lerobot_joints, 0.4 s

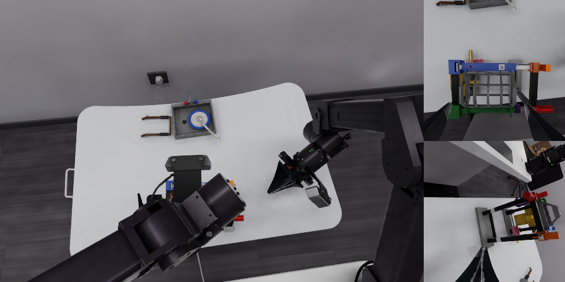R joints 0 129 71 -75 -52 157, 248 -168 96, -44 79 -42, 26 56 78, 0. L joints -61 95 73 -53 -20 -52, 223 20 198, 36 -5 -93, -11 -99 1, 84. Camera 135 -7 743, 37 -5 -93, -13 -99 0
{"right_j1.pos": 0.2, "right_j2.pos": 128.6, "right_j3.pos": 71.1, "right_j4.pos": -75.3, "right_j5.pos": -52.3, "right_j6.pos": 156.8, "right_grip.pos": 0, "left_j1.pos": -60.7, "left_j2.pos": 95.2, "left_j3.pos": 73.4, "left_j4.pos": -52.7, "left_j5.pos": -19.6, "left_j6.pos": -52.0, "left_grip.pos": 95}

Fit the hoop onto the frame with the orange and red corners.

{"right_j1.pos": 0.2, "right_j2.pos": 128.6, "right_j3.pos": 71.1, "right_j4.pos": -75.3, "right_j5.pos": -52.3, "right_j6.pos": 156.8, "right_grip.pos": 0, "left_j1.pos": -53.4, "left_j2.pos": 101.8, "left_j3.pos": 86.9, "left_j4.pos": -61.6, "left_j5.pos": -14.0, "left_j6.pos": -61.0, "left_grip.pos": 49}
